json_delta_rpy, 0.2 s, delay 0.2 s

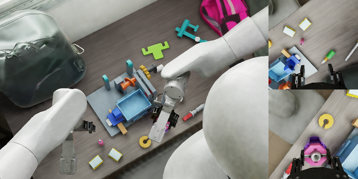R 228 -24 77, -17 21 -96, 78 63 0, 49. L 324 232 186, 0 0 -100, 52 86 0, 56. Camera 52 198 1220, 27 -16 -95, -51 -86 0

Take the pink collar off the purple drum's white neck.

{"right": {"position": {"x": 0.4, "y": -0.5, "z": 0.2}, "rotation": {"roll": 0.0, "pitch": -0.1, "yaw": 8.1}, "grip": 0.09}}
